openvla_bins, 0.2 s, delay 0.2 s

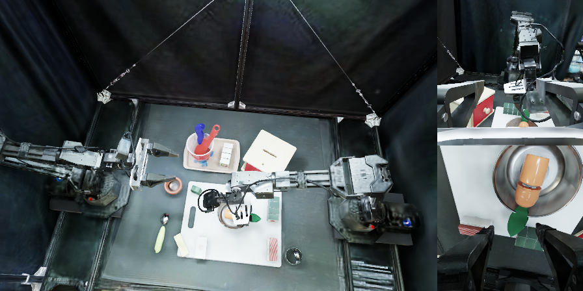R 85 227 936, 15 59 80, -1 -80 59, 49. L -129 59 806, 100 5 -3, -6 86 -51, 63. Camera 1056, 1 -44 -90

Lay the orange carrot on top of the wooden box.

126 128 132 129 133 134 200 128 128 128 128 128 128 255
